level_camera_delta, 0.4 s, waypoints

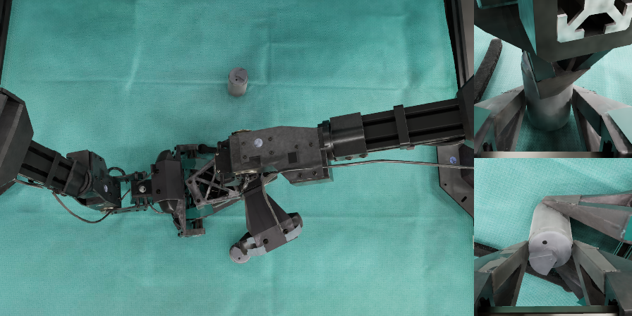R 32 737 123, -1 100 0, -91 -1 -42, 34. L 31 771 120, 97 23 10, 10 -1 -99, 33. Camera 794, 5 98 22, 100 -5 0

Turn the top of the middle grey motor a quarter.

R500501499501446500493 L500500500500500500499
